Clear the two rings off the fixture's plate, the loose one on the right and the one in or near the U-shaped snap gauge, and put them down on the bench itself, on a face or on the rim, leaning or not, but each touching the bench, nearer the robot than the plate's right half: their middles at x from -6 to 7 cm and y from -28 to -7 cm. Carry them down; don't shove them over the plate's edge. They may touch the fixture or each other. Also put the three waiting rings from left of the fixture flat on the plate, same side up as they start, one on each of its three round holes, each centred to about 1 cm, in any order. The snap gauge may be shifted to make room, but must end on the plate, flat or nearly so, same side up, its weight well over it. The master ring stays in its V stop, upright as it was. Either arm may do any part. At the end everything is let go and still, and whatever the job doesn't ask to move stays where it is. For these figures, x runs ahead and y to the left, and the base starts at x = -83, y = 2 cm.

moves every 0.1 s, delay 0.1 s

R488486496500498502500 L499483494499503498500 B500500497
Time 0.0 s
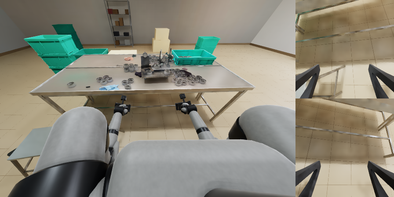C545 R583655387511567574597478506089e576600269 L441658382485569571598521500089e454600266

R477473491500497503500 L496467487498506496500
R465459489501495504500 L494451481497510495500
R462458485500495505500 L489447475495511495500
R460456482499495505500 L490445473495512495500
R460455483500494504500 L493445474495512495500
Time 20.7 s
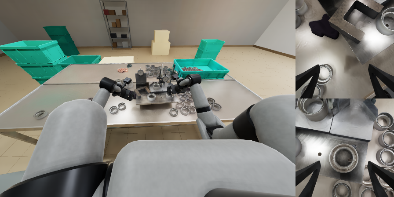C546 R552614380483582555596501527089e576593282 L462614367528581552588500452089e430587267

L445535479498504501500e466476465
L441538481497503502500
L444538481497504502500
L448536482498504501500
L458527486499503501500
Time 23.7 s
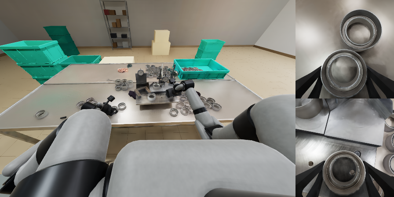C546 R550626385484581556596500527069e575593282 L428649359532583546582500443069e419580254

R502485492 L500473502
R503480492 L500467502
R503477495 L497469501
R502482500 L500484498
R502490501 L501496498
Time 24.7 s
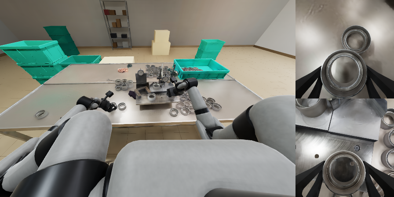C546 R551621381483582555596501527069e576594281 L428638360532582547582501443069e416577253

R501495502
R500496502
R500497501
R500498500
hold
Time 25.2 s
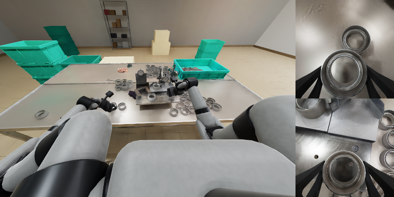C546 R551620382484581556596501527069e576594281 L428638360532582547582500443069e416577253

hold
hold
R491501484
R481503468
R468508452
R463514443
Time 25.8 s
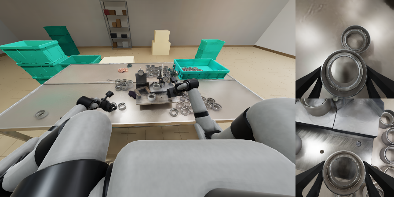C546 R548619375485580558597499526069e573598276 L428638360532582547582500443069e416577253

R463519442
R468524446
R479543464 L515491503500502500490
R489558482 L531482506500504500490
R501555493e501504476 L549470512501507500490
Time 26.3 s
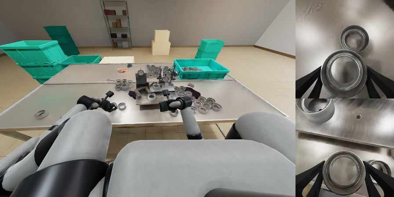C546 R532631353483580557596501527069e564609256 L431637359533583545582499442069e416576254

R499545493e493504482 L554465515502508500490
R492526496 L556463516503508501490
R493516499 L555463517503508501490
R496508499500499501515 L555464516502508500490
R496505498499499500515 L556462517502508500490
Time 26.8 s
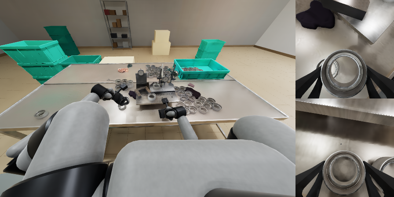C546 R534647351485581556597500526070e564610249 L461622365540583539572498431069e420574266

R496504497499499500512e490501496 L559466518503508500490
R496503497e489502495 L561470518503509500490
R495494493 L562482517502508500490
R495484491 L562489517502508500490
R502475495 L565492517502509500490
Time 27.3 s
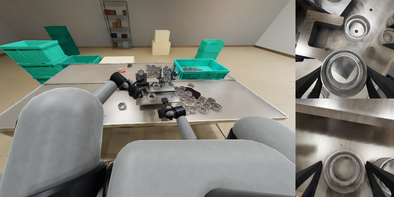C546 R534644350484581556596500526082e564610249 L491613371545583533561499421069e431572283

R506476496 L566492517502509500490
R524479502502501500508 L566491517503509500490
R542483506502502501508 L568491516502509499490
R555486507502503500505 L568495515502509499490
R553484506502501500500 L569499514502510499490
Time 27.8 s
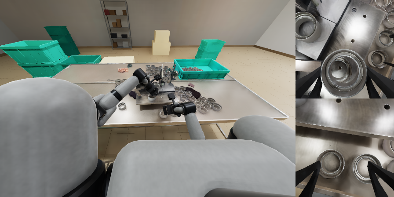C546 R546634352485580559597500524089e568609250 L518613378548583528550500414069e447570296

R555484507502501500500 L547513508502507499490
R555485507502502501500 L524524504501504499490
R554485507503502501500 L506528501
R554486507503501501500e531486497 L499527500
R554490507503501500500e531484497 L501512500
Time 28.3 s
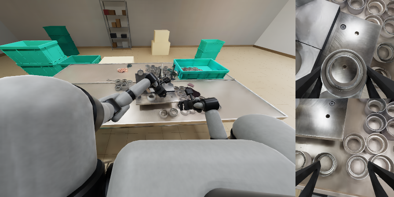C546 R576624356486575564598501520089e583605249 L532624380550583523544499410069e460570301

R556495507502502500500 L504500501
R542501503 L505496502
R529503501 L504496502
R512503501 L503496501
R506503500 L503497501
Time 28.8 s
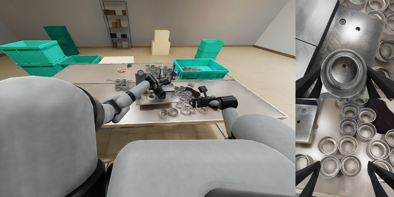C546 R594622359488574566598500518089e593600248 L533625380551583523543499410069e461572300

R501503499 L502497502
R500503498 L502498501
R500503498
R501503498
R501502499
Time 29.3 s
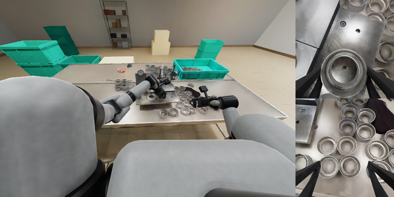C546 R595622359487574566598501519089e593600248 L534624381551583524543500410069e461572300

R501502499
hold
hold
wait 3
L499503500
L499507499
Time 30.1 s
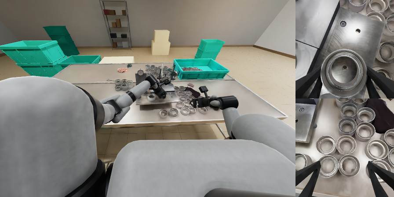C546 R595623359487574566598500519089e593600248 L534624381551583524543500410069e461572300

L500509498
L500509497
L500506498500500500515
L500502500500499500515
L501500499500500499512
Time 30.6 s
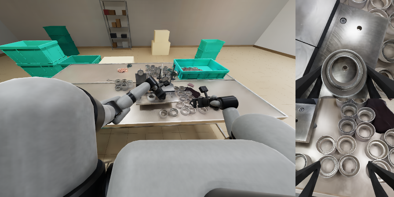C546 R595623359487574566598500519089e593600248 L534627381551583525543501410076e461573300

L500502498
L498503498
L498503498
L498502498
L499502498
hold
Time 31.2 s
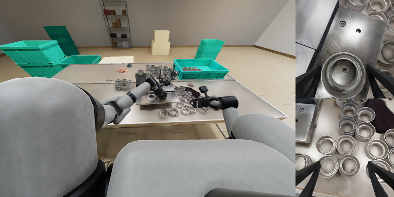C546 R595623359487574566598500519089e593600248 L534627381551582525543501410082e461573300

L497489499
L496477498
L490472497500499500500
L485472499500498500500
L462484497500494501508
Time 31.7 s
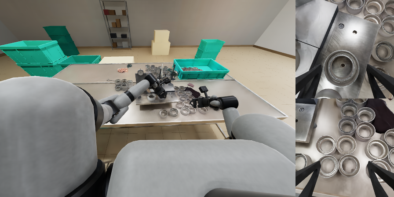C546 R595623359487574566598500519089e593600248 L533620379552582525543501410082e457572299

L446493494500491501508
L433500492499489501505
L430505489498489501500
L431502490499489501500
L432500490499489501500
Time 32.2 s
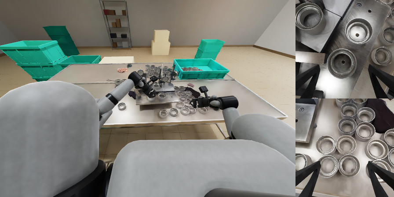C546 R595623359487574566598500519089e593600248 L506615376548582533556500417089e440573289

L432501489499489501500
L433502488499489501500
L436514488499489501500
L438525488499490501500
L442535487498491501500
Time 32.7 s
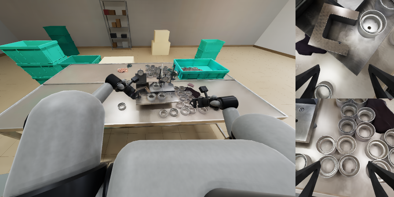C546 R595623359487574566598500519089e593600248 L470617372540582542572501431089e425575273

L444537487498491500500
L447536489499491500500
L446537488499491500500
L459529490499493500500
L469521493499495500500
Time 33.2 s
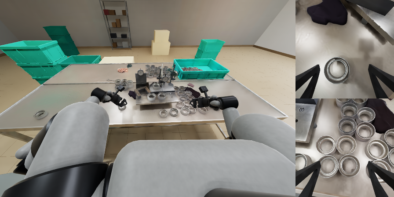C546 R595623359487574566598500519089e593600248 L444634367533582546581501442089e420578262

L487509497
L495501500
hold
L500498501
L500497501
L500497501
L499498501
hold
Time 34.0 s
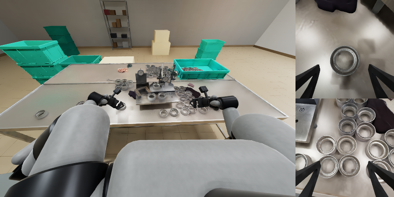C546 R595623359487574566598500519089e593600248 L441636366532582547582501443089e420579260

hold
L505509506
L509520512
L510523511
L508519507
L503516505
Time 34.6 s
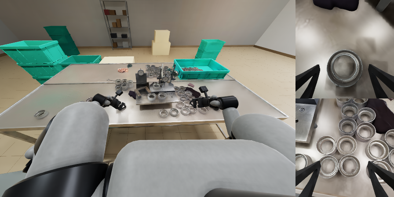C546 R595623359487574566598500519089e593600248 L443643369532582547582500443089e423581263

L501516503
L503510501500500500467
L502504501500500500467
L501500501500500501480
L500500501500500501488
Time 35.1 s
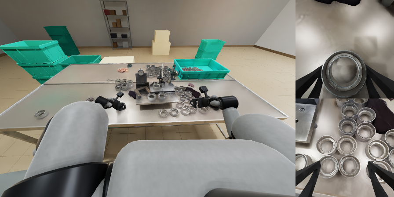C546 R595623359487574566598500519089e593600248 L443648370532582547582500443069e425583264

L501500501500500501488
L501500501500500500488
L500487500
L500475500
L501468501
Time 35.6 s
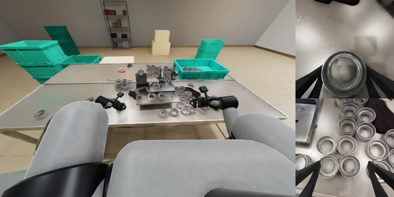C546 R595623359487574566598500519089e593600248 L445646369533583545582498443069e425582264

L497466504
L498478503
L500489503
L500495501
L500496501
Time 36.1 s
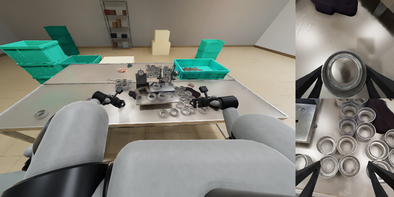C546 R595623359487574566598500519089e593600248 L444638370532582547582500443069e422580264

L500496501
L500496501
L500496501
L500497501
L500498501
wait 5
L512487502500502500490
L523475503500503501490
L539459506501506500490
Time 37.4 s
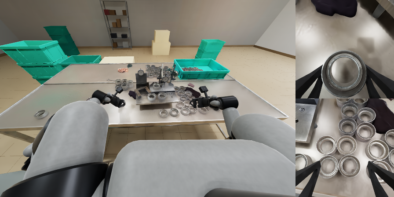C546 R595623359487574566598500519089e593600248 L446635370532583546582500443069e422579265

L543453507501506500490
L547456507501506500490
L551461507502507500490
L558475507501508499490
L561485509501508500490
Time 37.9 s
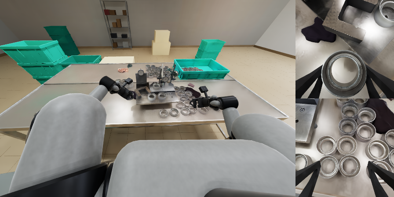C546 R595623359487574566598500519089e593600248 L471615373538583542574500433069e427575275

L563493509501508500490
L562496510501507500490
L562496510501507500490
L564496509501508500490
L564495509502508500490
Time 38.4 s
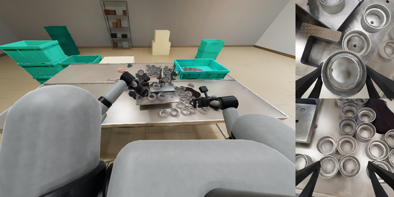C546 R595623359487574566598500519089e593600248 L498615376543583536566499424069e439575287

L565495509502508500490
L565495509501509500490
L567494509502509499490
L567493508502509499490
L568495506501509499490
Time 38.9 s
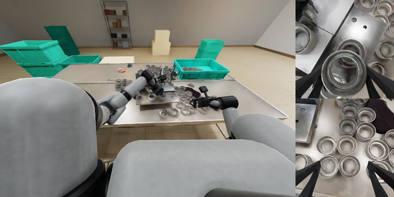C546 R595623359487574566598500519089e593600248 L528615380546583531555500417069e458572299

L569496506501509499490
L568497506501509499490
L549508502501507499490
L530518499501505499490
L512523498
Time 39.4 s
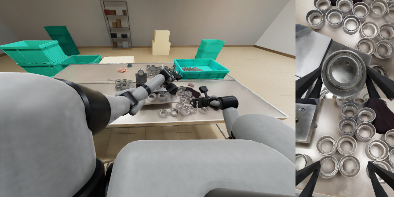C546 R595623359487574566598500519089e593600248 L557617384552582526543501410069e479565305

L502525497
L501513498
L504503499
L506497499
L505498499
